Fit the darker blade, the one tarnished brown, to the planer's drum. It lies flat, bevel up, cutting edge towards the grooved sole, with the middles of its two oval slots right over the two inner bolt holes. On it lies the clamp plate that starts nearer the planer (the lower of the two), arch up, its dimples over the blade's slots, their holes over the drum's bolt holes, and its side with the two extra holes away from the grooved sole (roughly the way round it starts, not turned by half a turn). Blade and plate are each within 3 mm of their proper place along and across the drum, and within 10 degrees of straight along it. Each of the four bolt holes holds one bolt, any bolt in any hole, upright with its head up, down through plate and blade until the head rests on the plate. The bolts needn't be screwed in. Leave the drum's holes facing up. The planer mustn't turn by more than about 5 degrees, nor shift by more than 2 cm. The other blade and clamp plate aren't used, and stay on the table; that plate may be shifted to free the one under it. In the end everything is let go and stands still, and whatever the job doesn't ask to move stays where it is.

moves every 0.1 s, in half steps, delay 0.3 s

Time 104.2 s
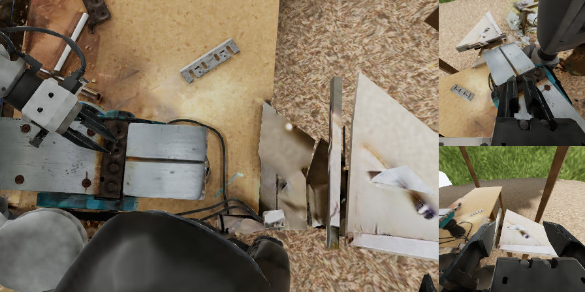C581 R569630233499531595600506499080e530641180 L462651272570555453444501417011e419596262

L504496500
L503496501
hold
hold
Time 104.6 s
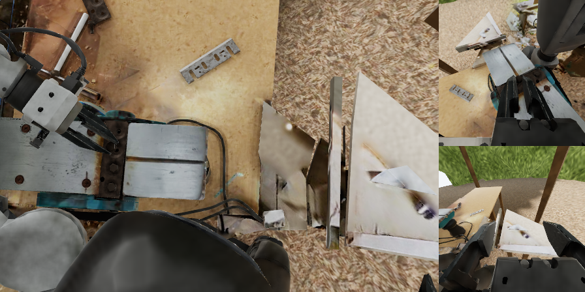C581 R569630233499531595600506499080e530641180 L462651272570554453444500417011e420596262

hold
hold
L499504498
L499506498
